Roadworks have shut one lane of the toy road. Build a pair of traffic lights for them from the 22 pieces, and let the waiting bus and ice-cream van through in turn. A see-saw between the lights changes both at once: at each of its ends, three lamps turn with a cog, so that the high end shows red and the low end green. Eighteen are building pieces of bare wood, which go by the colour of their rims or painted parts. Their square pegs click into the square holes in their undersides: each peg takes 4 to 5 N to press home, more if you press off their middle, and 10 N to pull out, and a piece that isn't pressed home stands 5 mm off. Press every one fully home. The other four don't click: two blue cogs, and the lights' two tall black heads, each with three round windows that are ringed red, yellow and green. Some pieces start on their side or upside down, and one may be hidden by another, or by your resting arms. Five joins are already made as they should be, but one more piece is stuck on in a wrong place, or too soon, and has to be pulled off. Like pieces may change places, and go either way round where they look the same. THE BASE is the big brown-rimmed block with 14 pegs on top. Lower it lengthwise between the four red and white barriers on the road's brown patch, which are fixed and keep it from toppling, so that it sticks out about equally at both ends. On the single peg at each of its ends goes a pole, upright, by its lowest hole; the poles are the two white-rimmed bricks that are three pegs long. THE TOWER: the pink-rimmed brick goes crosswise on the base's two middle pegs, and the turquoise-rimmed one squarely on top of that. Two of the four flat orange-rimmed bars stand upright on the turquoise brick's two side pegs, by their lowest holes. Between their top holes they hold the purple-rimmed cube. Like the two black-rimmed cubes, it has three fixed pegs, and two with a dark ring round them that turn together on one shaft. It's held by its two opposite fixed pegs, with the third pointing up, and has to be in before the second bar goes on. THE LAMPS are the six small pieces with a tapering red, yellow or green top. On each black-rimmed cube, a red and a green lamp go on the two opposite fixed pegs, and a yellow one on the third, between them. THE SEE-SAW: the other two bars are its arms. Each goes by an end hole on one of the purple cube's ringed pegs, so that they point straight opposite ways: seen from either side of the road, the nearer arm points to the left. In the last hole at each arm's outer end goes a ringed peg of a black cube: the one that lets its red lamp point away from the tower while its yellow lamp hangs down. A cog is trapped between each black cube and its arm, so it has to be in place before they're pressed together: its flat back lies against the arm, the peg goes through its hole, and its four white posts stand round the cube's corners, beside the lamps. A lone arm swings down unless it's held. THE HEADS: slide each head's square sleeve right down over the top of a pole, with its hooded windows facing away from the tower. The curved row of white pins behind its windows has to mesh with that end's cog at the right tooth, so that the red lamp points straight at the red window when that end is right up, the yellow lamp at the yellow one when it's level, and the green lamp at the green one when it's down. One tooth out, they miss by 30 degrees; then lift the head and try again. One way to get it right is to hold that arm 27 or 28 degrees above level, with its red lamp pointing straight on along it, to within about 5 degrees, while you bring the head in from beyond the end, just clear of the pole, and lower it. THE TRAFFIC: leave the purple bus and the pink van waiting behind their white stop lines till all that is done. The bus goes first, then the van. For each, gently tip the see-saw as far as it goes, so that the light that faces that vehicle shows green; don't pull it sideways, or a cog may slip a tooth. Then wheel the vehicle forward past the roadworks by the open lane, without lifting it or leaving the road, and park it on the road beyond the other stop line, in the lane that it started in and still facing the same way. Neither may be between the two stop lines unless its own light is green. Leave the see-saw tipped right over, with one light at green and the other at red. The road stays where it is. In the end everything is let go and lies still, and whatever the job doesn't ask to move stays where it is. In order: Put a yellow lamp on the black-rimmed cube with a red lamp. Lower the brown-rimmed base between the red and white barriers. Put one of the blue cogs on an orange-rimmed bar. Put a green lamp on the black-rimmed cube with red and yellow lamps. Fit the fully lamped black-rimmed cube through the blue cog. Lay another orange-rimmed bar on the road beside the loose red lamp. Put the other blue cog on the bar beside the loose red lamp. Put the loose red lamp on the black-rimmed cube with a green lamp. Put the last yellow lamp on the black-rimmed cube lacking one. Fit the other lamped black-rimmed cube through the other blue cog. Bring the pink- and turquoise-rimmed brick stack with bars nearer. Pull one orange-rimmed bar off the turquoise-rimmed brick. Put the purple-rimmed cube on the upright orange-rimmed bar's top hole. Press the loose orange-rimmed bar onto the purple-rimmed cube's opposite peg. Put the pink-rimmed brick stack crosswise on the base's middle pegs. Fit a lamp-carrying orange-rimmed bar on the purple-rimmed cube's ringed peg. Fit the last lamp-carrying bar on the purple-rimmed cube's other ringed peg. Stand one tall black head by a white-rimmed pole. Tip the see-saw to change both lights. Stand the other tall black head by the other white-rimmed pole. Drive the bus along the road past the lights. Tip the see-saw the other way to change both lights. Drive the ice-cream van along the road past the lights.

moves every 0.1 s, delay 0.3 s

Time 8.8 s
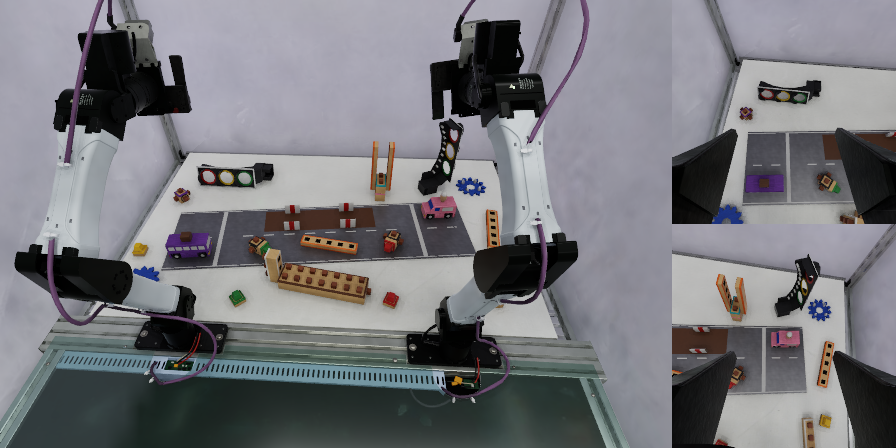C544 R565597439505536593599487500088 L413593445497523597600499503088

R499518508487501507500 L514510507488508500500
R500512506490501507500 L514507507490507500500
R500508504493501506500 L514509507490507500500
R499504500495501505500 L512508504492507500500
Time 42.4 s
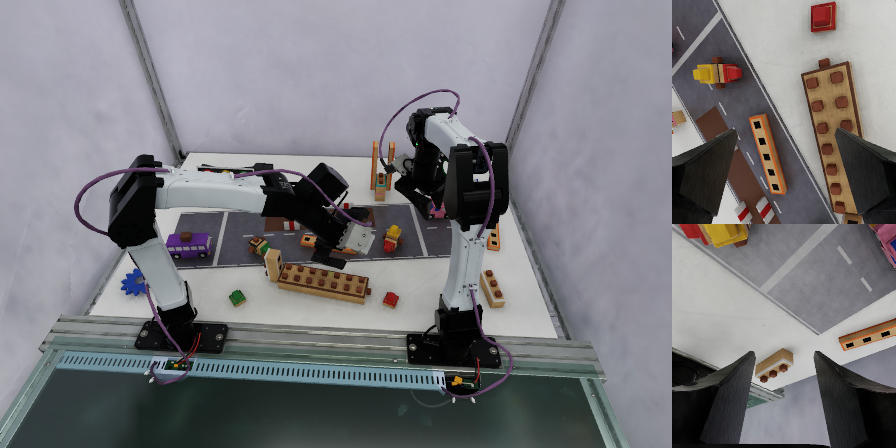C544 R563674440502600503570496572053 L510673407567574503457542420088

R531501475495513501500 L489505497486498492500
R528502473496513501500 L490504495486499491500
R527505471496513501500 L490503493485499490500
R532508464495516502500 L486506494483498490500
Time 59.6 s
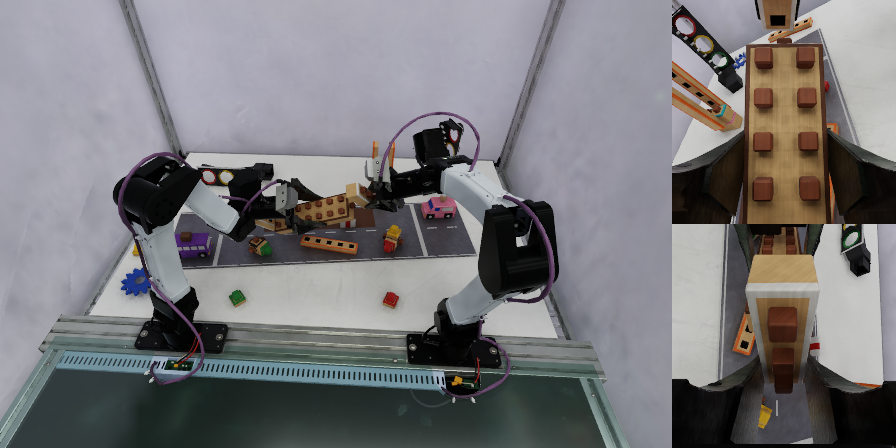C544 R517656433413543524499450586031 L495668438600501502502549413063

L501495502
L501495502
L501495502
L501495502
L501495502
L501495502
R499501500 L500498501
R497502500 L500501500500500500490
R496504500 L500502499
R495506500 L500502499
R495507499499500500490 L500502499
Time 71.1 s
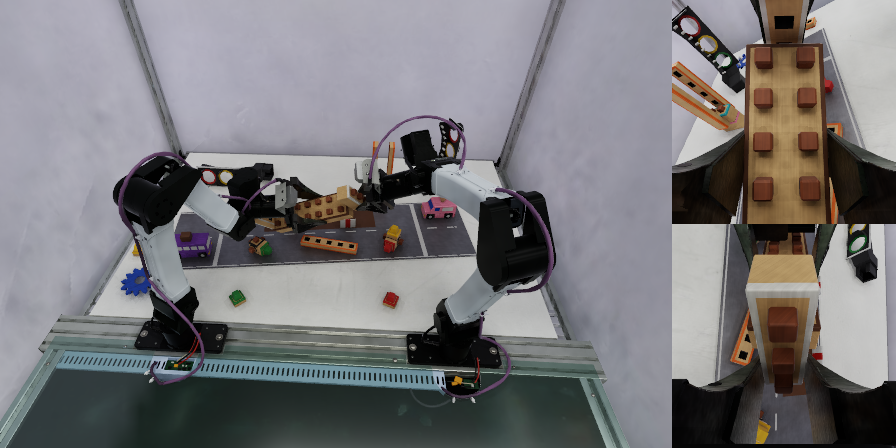C544 R511659435413544522496451587031 L495667439600500503503549413063

R493506495497498500490 L507486490507506496490
R494505495497498500490 L507486490506506496490
R492507495497498500490 L509480486509508495490
R491508493496497500490 L511476483511509494490
R489509492496497500490 L512472481512510493490
R490509492496497500490 L512472481512510494490
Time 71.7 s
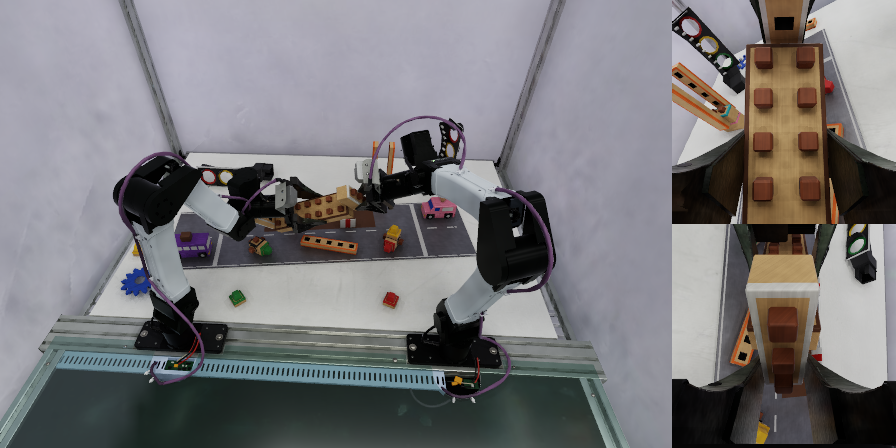C544 R511659435412543521496450587031 L495667439600500503503550413063

R489510492496497500490 L513469480513511493490
R488510491496496500490 L514467478514512492490
R487510490496496500490 L515464476515513491490
R486510490495495500490 L516461475516514491490
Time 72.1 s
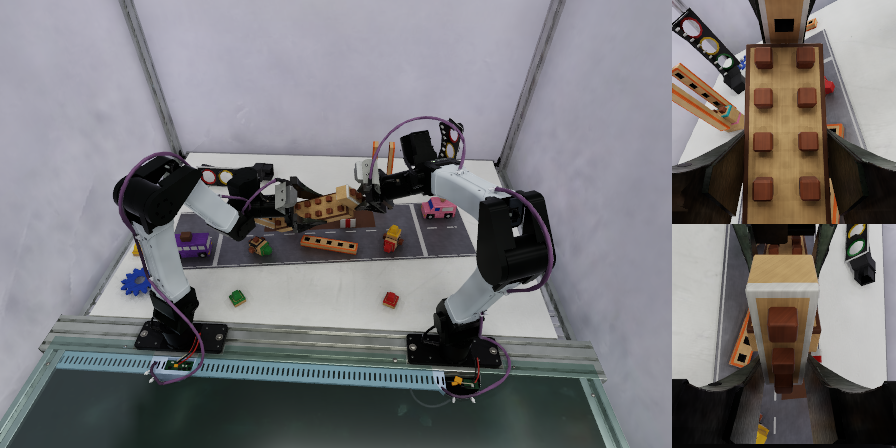C544 R511659435412543521496450586031 L495667439600500503503550413063

R485511489495495500490 L517459474517515490490
R484511488495494500490 L518456472518516490490
R484511488495494500490 L518456472518516490490
R484511488495494500490 L518456472518516490490
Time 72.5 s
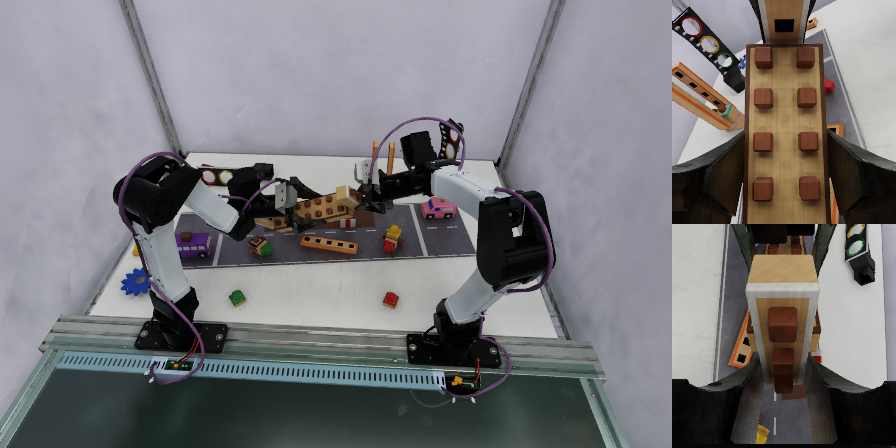C544 R511659435412543521497450586031 L495667439600500504503550413063

R485511488495494500490 L518456472519516490490
R485511488495494500490 L518456472518516490490
R485511488495494500490 L518456472518516490490
R485511488495494500490 L518456472518516490490
R484511488495494500490 L518456472518516490490
R484511488495494500490 L518456472518516490490
R485511488495494500490 L518456472518516490490
R485511488495494500490 L518456472519516490490
R485511488495494500490 L518456472519516490490
R488509491496496500490 L514465478515513492490
R491506493497497500490 L511474483511509494490
R493505495498498500490 L508481487508507496490
R495504496 L506487490506505497490
R496502497499499500490 L504491493504504498490
R496502497 L504491493504504498490
R498501498 L502494495502502499490
R498501499500500500490 L501497497501501499490
R499500499 L500500498500501500490
R500500500 L499502499499500501490
R501499500 L498504500498499501490
R502498501500501499490 L497507502497498502490
R501498501 L497509503497498502490
R501498501 L498508502497498502490
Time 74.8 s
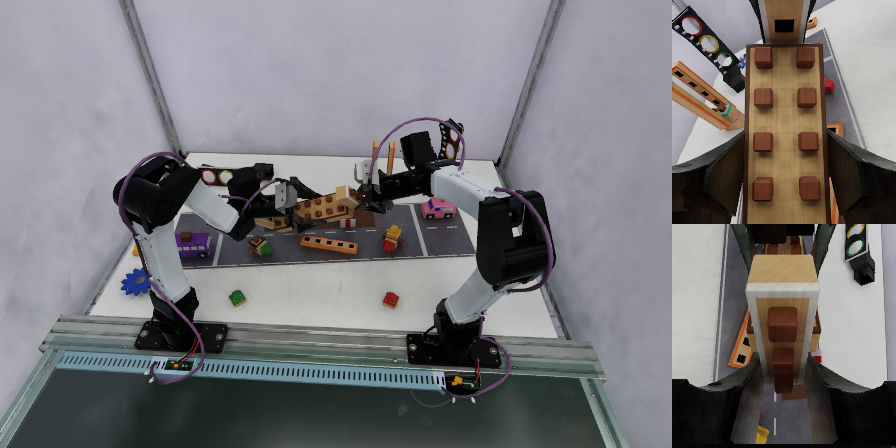C544 R511659435412542521497450587031 L495667439600500504503549413063

R501498500 L498508501497498502490
R501498500 L498508501497498502490
R501498500 L498508501497498502490
R501498500 L498508501497498502490
R501498500 L498508501497498502490
R501498500 L498508501497498502490
R501498500 L498508501497498502490
R500497500 L499506501498499501490
R500497500 L499506500
R500497501 L499505500
R500497501 L499505500
R499496501 L499504500
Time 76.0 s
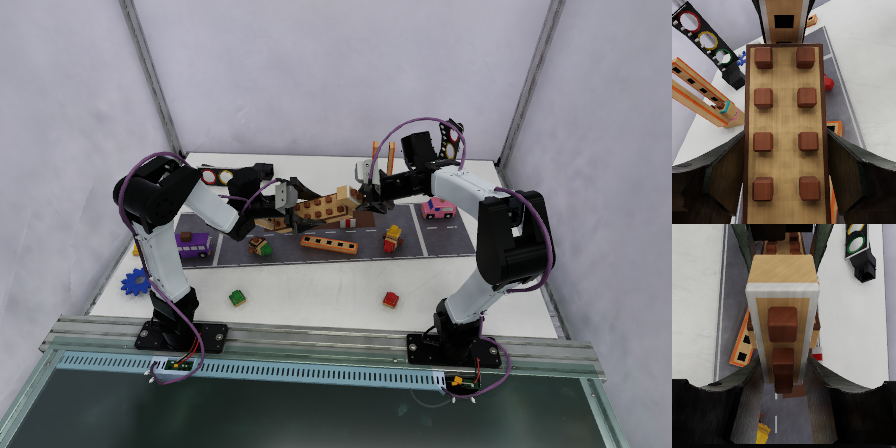C544 R511659435412543522498451587031 L494668440600501505504548413063

R499496501 L499504500
R499496501 L499504500
R499496501 L499504500
R499496501 L499504500
R499496501 L500504500
R499496502 L500503501
R499496502 L500503501
R499496502 L500503501
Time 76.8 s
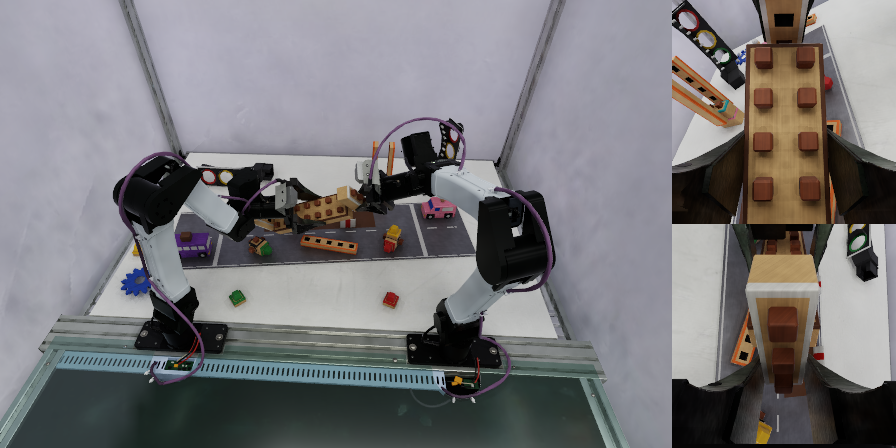C544 R512660435413544522498451587031 L494669439600501505503548412063

R498495501 L500502501
R498495501
R498495501
R498495501
R499497501 L500501500
R500500500500500500490 L500500500
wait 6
R496502498499498501490 L504492495503503498490
R492504496498497501490 L507484490507506496490
R488506494497495502490 L510476486510508494490
R485508492496494502490 L512468483513510492490
R483509490496493503490 L515460480517512490490
R481510489496492503490 L518453476519514489490
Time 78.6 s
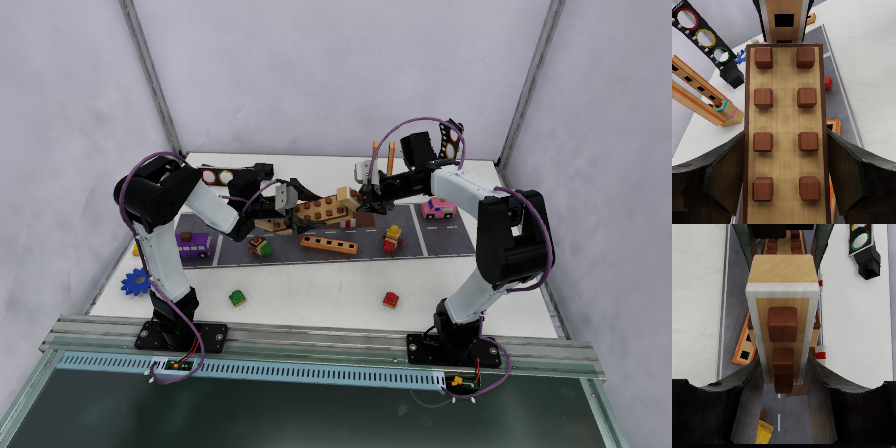C544 R512660435413544522497452588031 L494669439600501504503548412063

R483509489496493503490 L518452476520514489490
R482510486495492503490 L519448473522516488490
R481510485494491504490 L520444470524518487490
R480511483494490504490 L521442467525519486490
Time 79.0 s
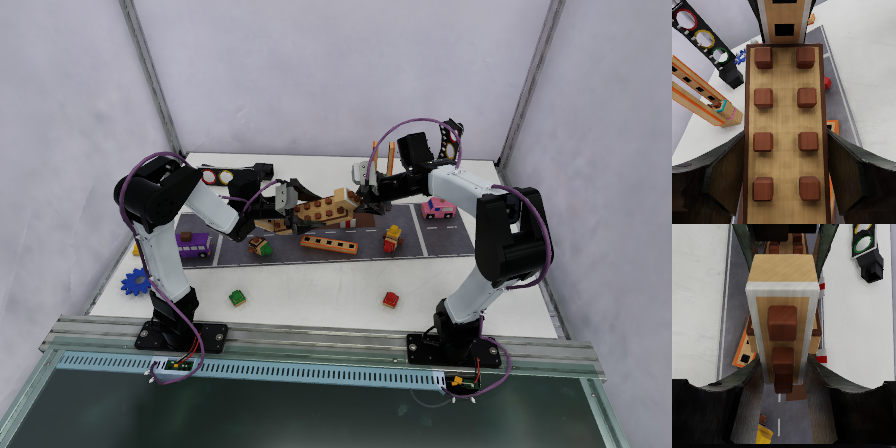C544 R510661435413544520496452588031 L494669439600501504503548412063

R479511483493490504490 L522439465526520486490
R479511483493490504490 L522439465526520486490
R479511483493490504490 L522439466526520486490
R479511482494490504490 L522439465526520485490
R479511482494490504490 L522439465526520485490
R479511482494490504490 L522439465526520485490
R479511482494490504490 L522439465527520485490
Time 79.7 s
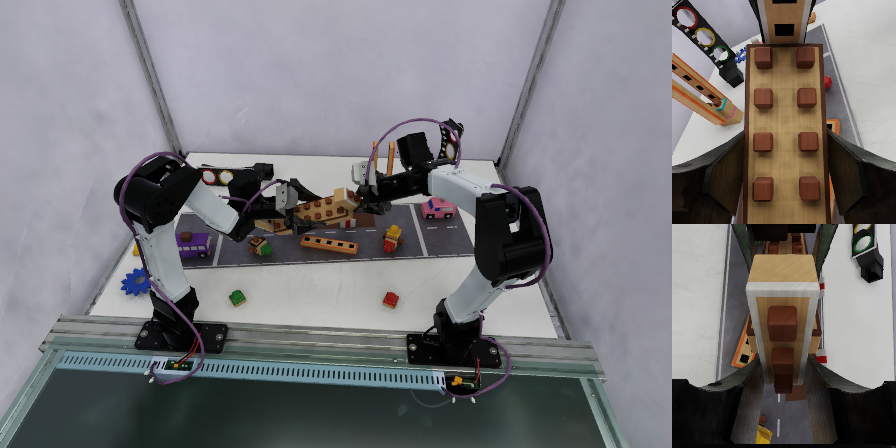C544 R510661435413544520496452588031 L494669439600501505504547412063

R479510482494490504490 L522439465527520485490
R479511482494490504490 L522439465527520485490
R479510482494490504490 L522439465526520485490
R479510482494490504490 L522438465526520485490
R479511482494490504490 L522439465527520485490
R479510482494490504490 L522439465527520485490
R479511482494490504490 L522439465527520485490
R500500500500500500490 L500500500500500500490
hold
L501498499
R498501499 L502498498
R499500499 L501500499500500500490
R500500500 L500502500
R500499500500500500490 L499503500499499501490
R501499500 L498505500
R501499501 L498507501498499502490
R502498501501501500490 L497508501497498502490
R502498501 L498508500497499502490
R502498501 L498508500497499502490
R502498501 L498508500497499502490
R502498501 L498508500497499502490
R502498501 L498508500497499502490
R502498501 L498508500497499502490
R502498501 L498508500497499502490
R501499501 L498508500497499502490
R499499499500500500490 L500503499499500501490
R498500498 L502498498501501499490
R498500499500499500518 L502498498
R499500500500500500518 L502498498
R499500500500500500517 L502498498
L503488500504502497490
L505478500508503495490
L505477500508503495490
L505478500508503495490
